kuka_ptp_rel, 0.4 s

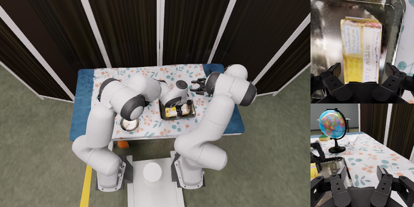R joints -26 39 -8 -113 72 91 161, 530 -323 104, 26 94 -24, 96 -27 0, 59. L joints -35 31 -15 -119 13 149 -25, 371 -200 35, -2 -1 -100, -98 -19 2, 85. Camera -188 -35 1235, 46 -1 -89, -3 -100 -1

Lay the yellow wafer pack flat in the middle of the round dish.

R: PTP_REL {A1 0.00, A2 0.00, A3 0.00, A4 0.00, A5 0.00, A6 0.16, A7 0.00}
R: GRIP(59.2)
L: PTP_REL {A1 -0.34, A2 -0.20, A3 0.30, A4 -0.08, A5 -0.38, A6 -0.02, A7 0.21}
L: GRIP(85.0)
